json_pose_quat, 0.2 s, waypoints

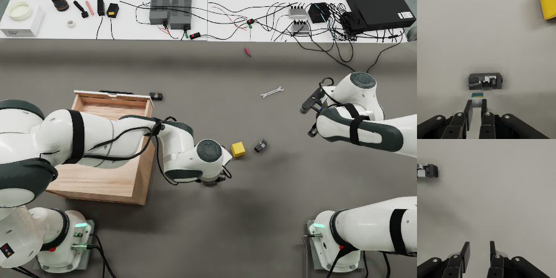R 371 -460 152, 0 0 -100, 72 -70 0, 31. L 176 -26 86, -2 0 -100, -1 -100 0, 17. Camera -54 -17 1074, 39 -1 -92, 0 -100 1
{"right": {"position": [0.371, -0.460, 0.152], "rotation": [0.002, 0.921, 0.389, 0.000], "gripper": 0.031}, "left": {"position": [0.176, -0.026, 0.086], "rotation": [0.001, -1.000, 0.003, 0.008], "gripper": 0.017}}

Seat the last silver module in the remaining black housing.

{"right": {"position": [0.372, -0.460, 0.151], "rotation": [0.001, 0.923, 0.385, 0.002]}, "left": {"position": [0.179, -0.037, 0.073], "rotation": [0.000, -1.000, 0.000, -0.003], "gripper": 0.000}}
